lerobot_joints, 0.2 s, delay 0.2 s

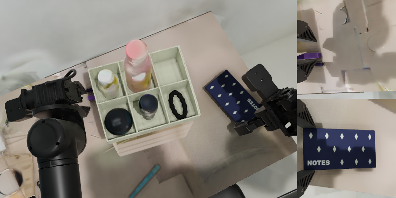R joints 21 -30 -7 -127 -41 86 -10, 272 -318 29, 22 4 -98, 24 -97 2, 86. L joints -17 1 -14 -86 103 -4 85, 492 96 65, 15 -25 -96, 97 -17 19, 38. Camera 162 42 922, 29 -13 -95, -40 -92 0
{"right_j1.pos": 20.9, "right_j2.pos": -29.6, "right_j3.pos": -6.9, "right_j4.pos": -127.1, "right_j5.pos": -41.3, "right_j6.pos": 85.9, "right_j7.pos": -10.2, "right_grip.pos": 80, "left_j1.pos": -17.2, "left_j2.pos": 1.0, "left_j3.pos": -13.8, "left_j4.pos": -85.6, "left_j5.pos": 103.2, "left_j6.pos": -4.2, "left_j7.pos": 84.8, "left_grip.pos": 35}

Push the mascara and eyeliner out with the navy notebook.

{"right_j1.pos": 25.4, "right_j2.pos": -29.8, "right_j3.pos": -5.5, "right_j4.pos": -124.7, "right_j5.pos": -45.1, "right_j6.pos": 78.7, "right_j7.pos": -15.5, "right_grip.pos": 66, "left_j1.pos": -25.9, "left_j2.pos": 0.6, "left_j3.pos": -17.7, "left_j4.pos": -71.3, "left_j5.pos": 110.5, "left_j6.pos": -11.4, "left_j7.pos": 81.5, "left_grip.pos": 28}
